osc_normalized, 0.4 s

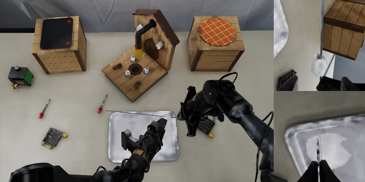R 269 -142 121, 2 27 -96, -99 12 1, 2. L 234 -71 126, 78 -51 -36, 39 -4 92, 39. Camera 4 6 852, 45 0 -89, 0 -100 -1

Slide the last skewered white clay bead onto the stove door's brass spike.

[0.000, 0.000, 0.000, 0.000, 0.000, 0.000, 1.00, 0.059, -0.039, -0.035, 0.000, 0.000, 0.000, 0.17]
